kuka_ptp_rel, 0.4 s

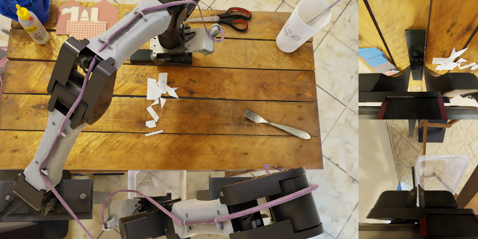R joints 103 99 33 -9 12 10, -26 -11 -61, 14 30 -94, 99 0 15, 2. L joints -38 139 119 -66 7 53, 374 -19 19, -2 -14 -99, -100 2 1, 37. Camera 0 -6 846, 23 -7 -97, -2 -100 7

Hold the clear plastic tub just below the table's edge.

R: GRIP(0.0)
L: PTP_REL {A1 -1.47, A2 -4.47, A3 -9.15, A4 5.04, A5 -0.12, A6 -1.50}
L: GRIP(0.0)
